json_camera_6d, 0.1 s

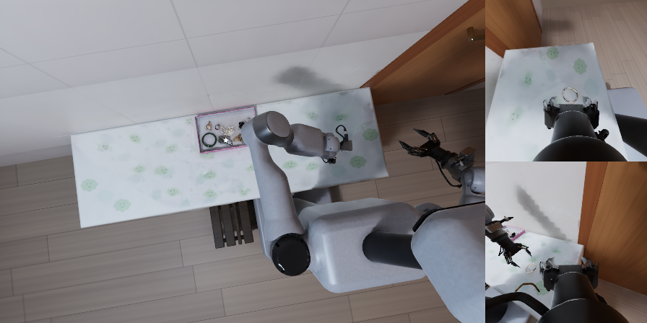R 710 -113 1067, -45 -60 66, 84 -54 8, 88. L 445 -48 1232, 40 5 92, 7 99 -8, 79. Camera 1284, 0 -8 -100
{"right": {"position": [0.710, -0.113, 1.067], "rotation": [-0.312, -0.592, -0.743, 0.839, -0.539, 0.077], "gripper": 0.088}, "left": {"position": [0.445, -0.048, 1.232], "rotation": [0.914, -0.099, -0.393, 0.073, 0.994, -0.081], "gripper": 0.079}}

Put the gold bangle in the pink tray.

{"right": {"position": [0.710, -0.113, 1.067], "rotation": [-0.312, -0.592, -0.743, 0.839, -0.539, 0.077], "gripper": 0.088}, "left": {"position": [0.451, -0.047, 1.231], "rotation": [0.915, -0.093, -0.393, 0.066, 0.995, -0.081], "gripper": 0.079}}
